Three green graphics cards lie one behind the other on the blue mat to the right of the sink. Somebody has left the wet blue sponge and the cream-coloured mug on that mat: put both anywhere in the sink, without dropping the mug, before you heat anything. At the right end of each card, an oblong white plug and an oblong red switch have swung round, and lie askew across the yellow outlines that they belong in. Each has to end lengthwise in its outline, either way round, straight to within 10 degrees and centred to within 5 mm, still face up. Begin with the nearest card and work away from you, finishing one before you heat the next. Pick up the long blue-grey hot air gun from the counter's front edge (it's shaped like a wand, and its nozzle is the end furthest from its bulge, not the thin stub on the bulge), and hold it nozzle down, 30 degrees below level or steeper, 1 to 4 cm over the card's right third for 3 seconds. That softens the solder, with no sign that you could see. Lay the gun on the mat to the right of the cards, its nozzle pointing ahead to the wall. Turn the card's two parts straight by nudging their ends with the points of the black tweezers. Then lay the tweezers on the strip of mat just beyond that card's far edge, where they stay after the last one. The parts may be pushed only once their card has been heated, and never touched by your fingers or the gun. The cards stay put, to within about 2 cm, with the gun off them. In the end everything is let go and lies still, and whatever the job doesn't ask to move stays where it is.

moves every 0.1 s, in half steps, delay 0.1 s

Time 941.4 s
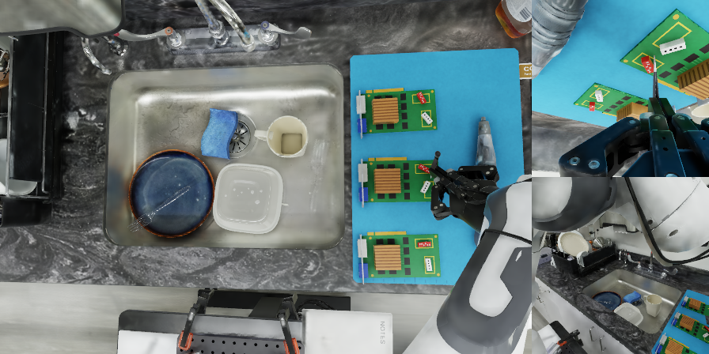C581 R552699269463576553418499443004e492585178

R497506497
R497504497
R497504497
R497504497
R497504497
R497504497
R497504497
R495504496
R498502496
R498500496
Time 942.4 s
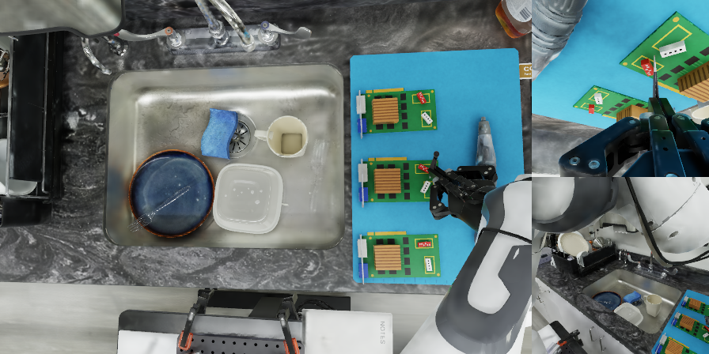C581 R552700269463577552418499443004e492585178

hold
hold
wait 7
R498496499
R498494496
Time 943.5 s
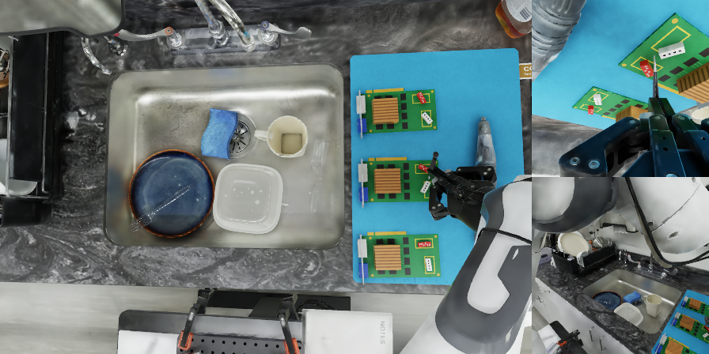C581 R552700268463577552418499443004e492585178

R497494497
R497496497
R497496497
R495496496
R494496492
R493498489
R495498491
R495498493
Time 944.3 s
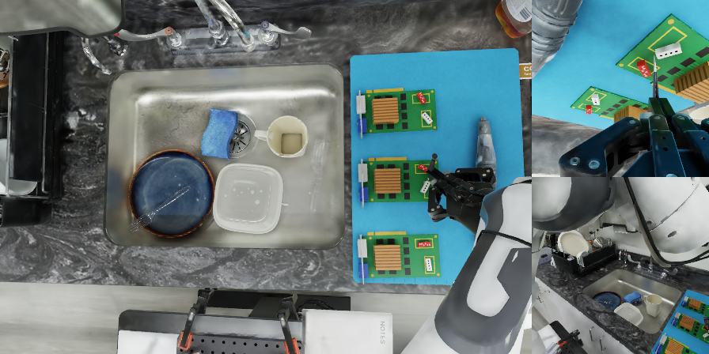C581 R551700268463577552418499443004e492585178

R498498496
hold
hold
hold
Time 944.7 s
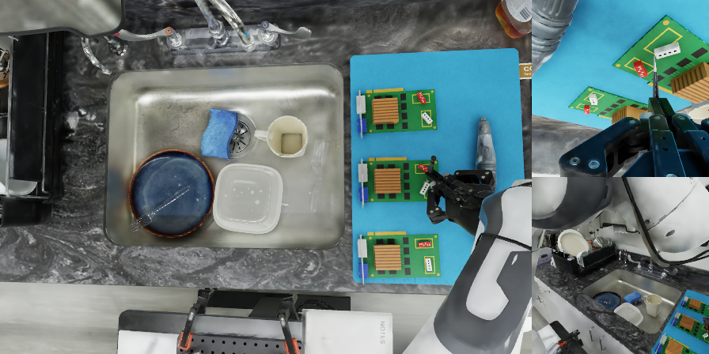C581 R551700267463577552418499443004e491584177

R500498503
R502498504
R501494506
R501492506
R498490506
R496488505
R490488502
R486488501
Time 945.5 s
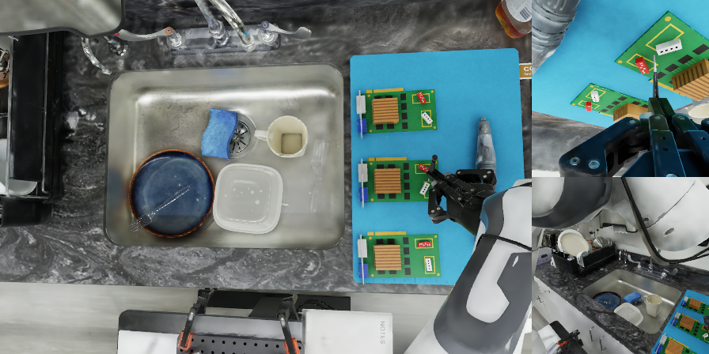C581 R551698267463576553418500443004e491584177

R478492498
R474494494
R471498491
R469500490
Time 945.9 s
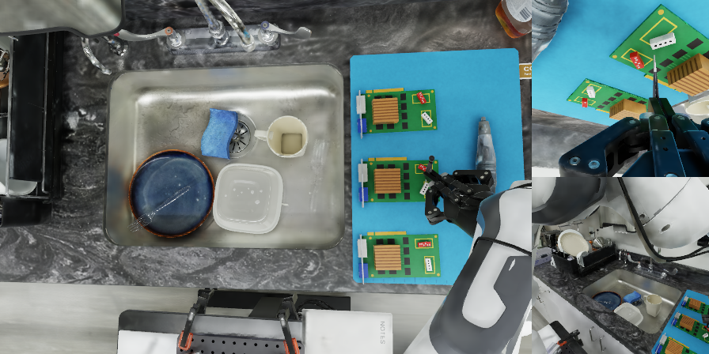C581 R549697267463576553418500443004e490582176

R475502490
R479504488
R486504489
R490506490
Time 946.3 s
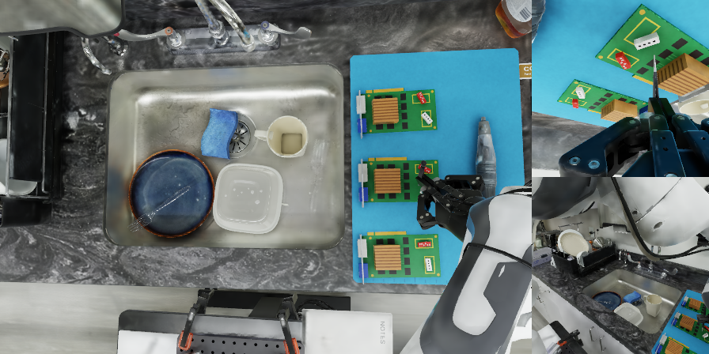C581 R546698264462576553418499443004e488581175

R498508493
R505510497
R508510499
R512512502
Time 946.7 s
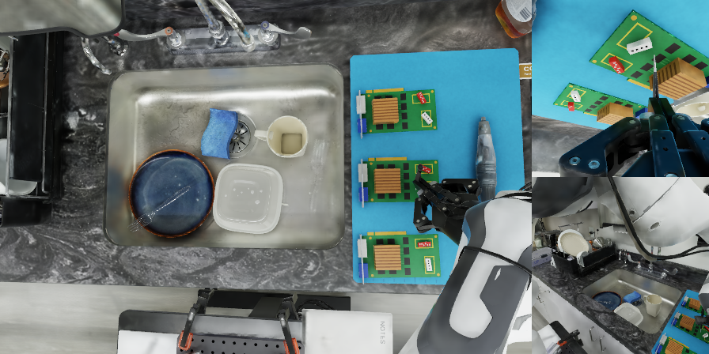C581 R545699263463576553418499443004e488580174

R512510502
R512510502
R509510502
R507510501
R507510501
R507510501
R507510501
R507510504
R507510504
R505508504
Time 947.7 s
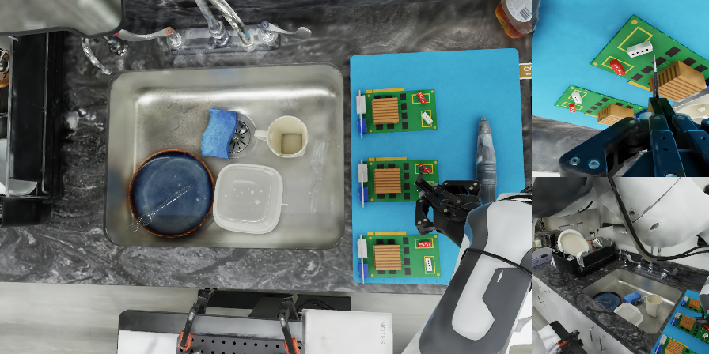C581 R545699262463576553418500443004e488580174

R506506505
R505502507
R506500508
R505498507
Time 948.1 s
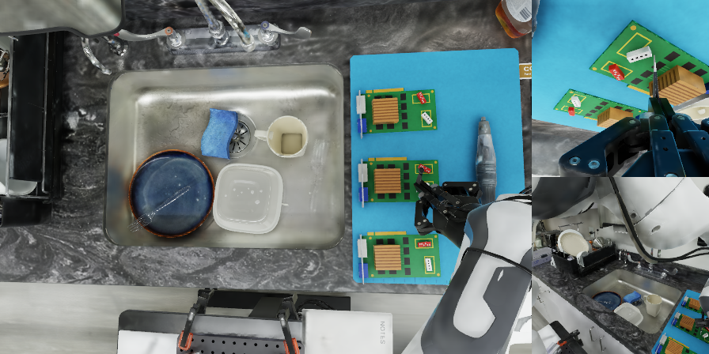C581 R546700262463577552418499443004e488581174

R503498505
hold
hold
hold
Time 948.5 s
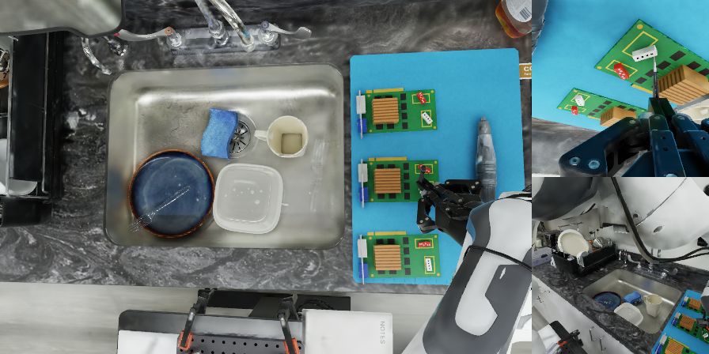C581 R547700263463577553418500443004e489581175

hold
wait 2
R503500497
R507500495
R511500493
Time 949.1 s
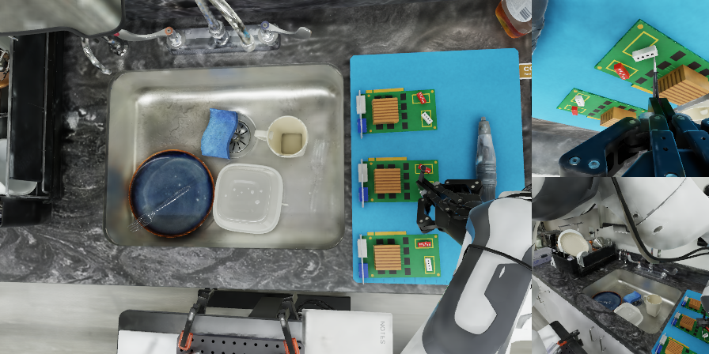C581 R547700263463577553418500443004e489581175

R513500490
R511500493
R511500493
R509498492
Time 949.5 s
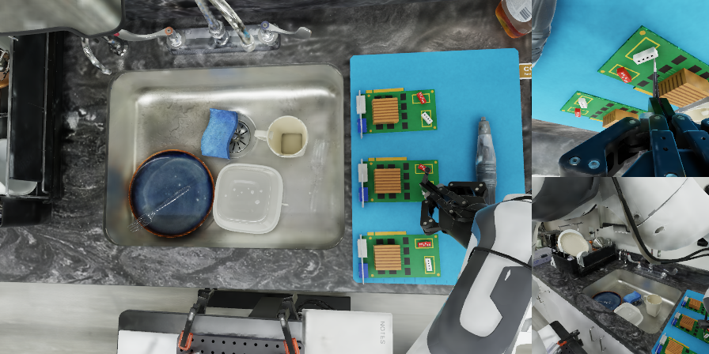C581 R548700262464577553418500443004e489582175

R506498492
R506498492
R504500493
R502500494
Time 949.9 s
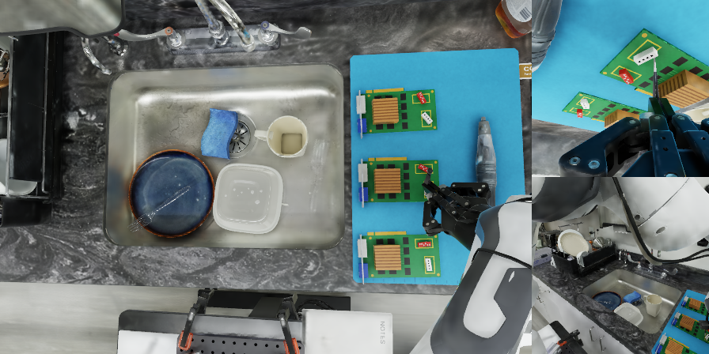C581 R549700262464577553417500444004e489582175

R501500496
R501500496
R501500496
R501500496
hold
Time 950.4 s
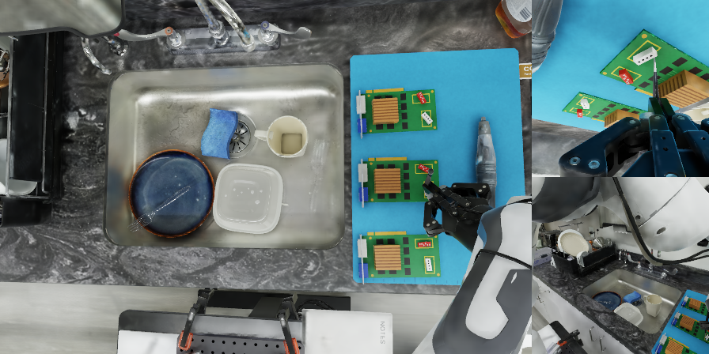C581 R549700261463576553418499443004e490582175

hold
hold
hold
hold
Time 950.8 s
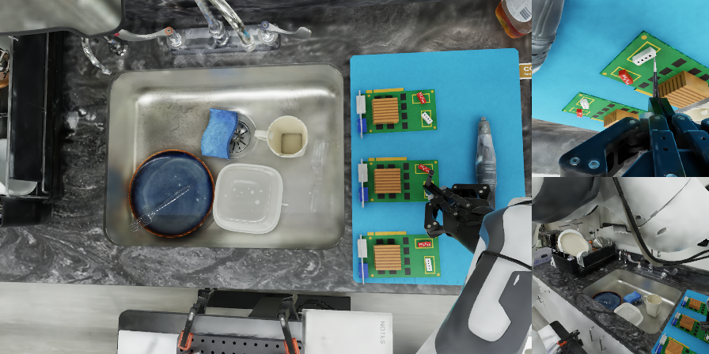C581 R549700261463576553418499443004e490582175

hold
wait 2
R507500498
R511500496
R510500498
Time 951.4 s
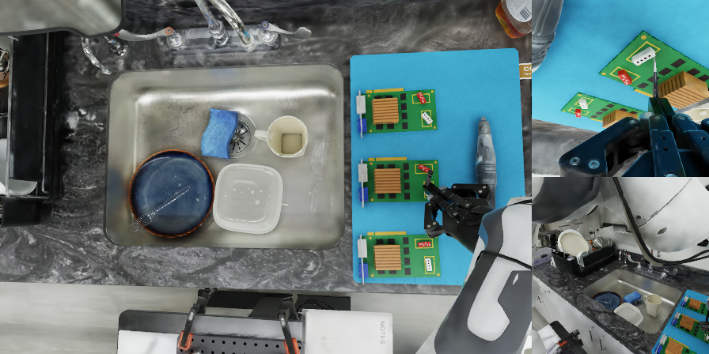C581 R549700261463576553418500442004e490582175

R507500498
R504500498
R503500500
hold
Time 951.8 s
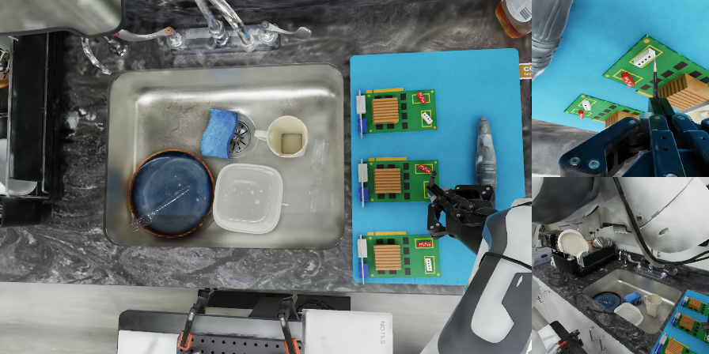C581 R551700260463577553418500443004e490582175

hold
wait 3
R496498499
R492494501
R487490500
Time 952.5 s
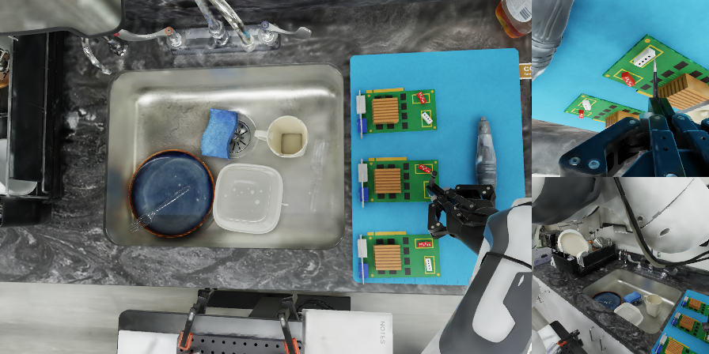C581 R551700261463576553418500442004e491582175

R482484500
R478478498
R478472495
R485468493
R494466492
R504472493
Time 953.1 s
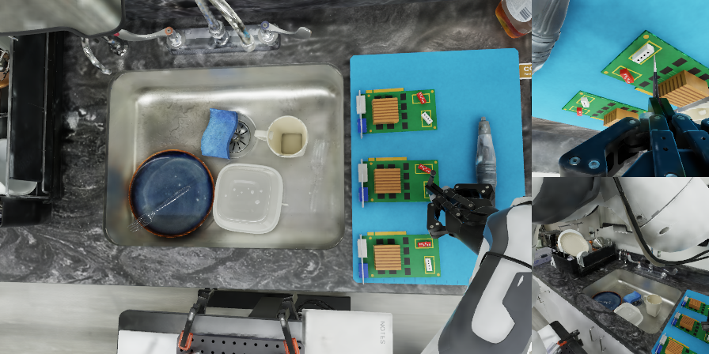C581 R550699261462576552419500442004e490582174

R514480493
R519488495
R524496496
R524502502
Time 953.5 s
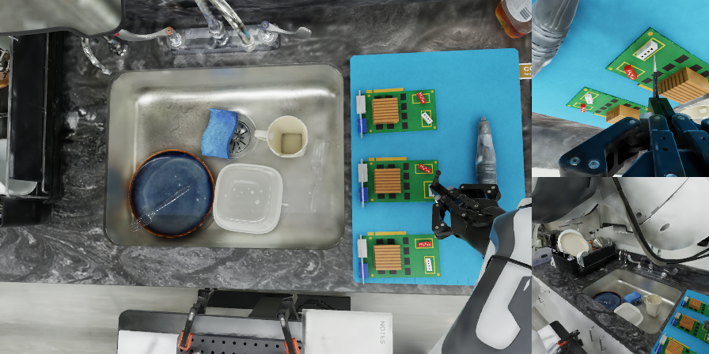C581 R552697261463576553419500442004e491582174

R522508508
R516508508
R514510511
R514510511
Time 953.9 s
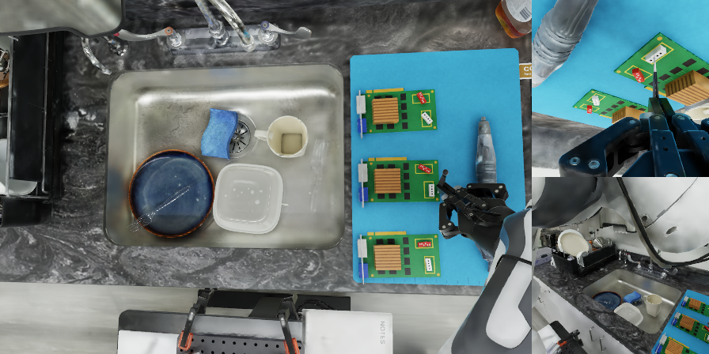C581 R555697261463576553419501442004e492583175

R511506509
R505506507
R499508504
R497506503
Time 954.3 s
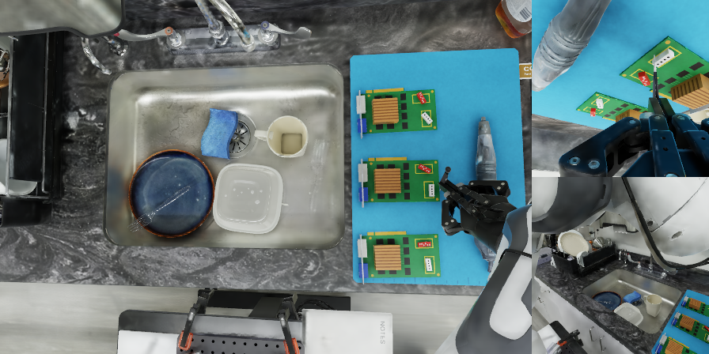C581 R556699262463576553419500442004e493585176

R495506503
R496502505
R496502505
R495502503
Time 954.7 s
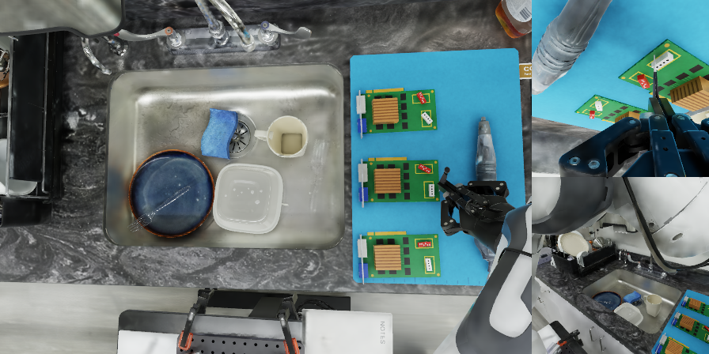C581 R556700262462576552419500442004e494585176

R493502505
R493502505
R493502505
R493502505
R493500505
R495500503
R496500505
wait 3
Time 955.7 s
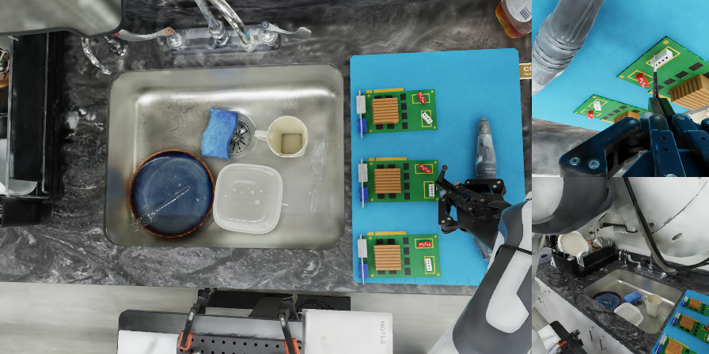C581 R555700263462576552418499442004e493585176

hold
hold
hold
hold
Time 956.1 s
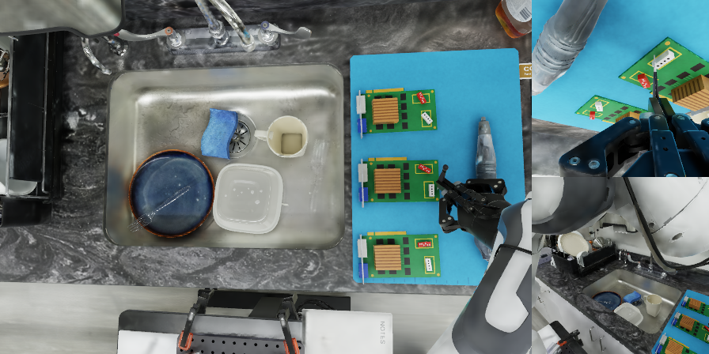C581 R555700263463577552418499443004e493585176

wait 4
R497496497
R497496497
R495496496
R497494497
R496494499
R496494499
R490496500
R487496500
R488496498
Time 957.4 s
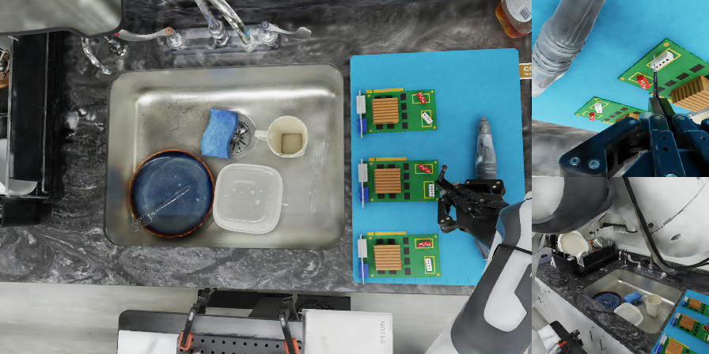C581 R555701263463577552418499443004e493585177

R488496498
R491496498
R494496498
R495496496
